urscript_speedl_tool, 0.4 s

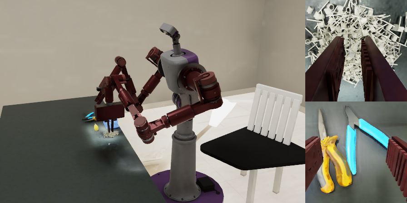R -355 711 1949, -54 82 -21, -37 0 93, 51. L -244 792 1688, -1 100 1, 91 0 41, 12. Base. Camera 820, 0 34 94, 100 0 0

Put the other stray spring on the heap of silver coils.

speedl(in_tool([0.000, 0.000, 0.000, 0.00, 0.00, 0.00]), a=5) # right
rq_move(118) # right
speedl(in_tool([-0.004, 0.007, -0.004, -0.02, -0.02, 0.11]), a=5) # left
rq_move(230) # left
set_base([0.000, 0.000, 0.000])
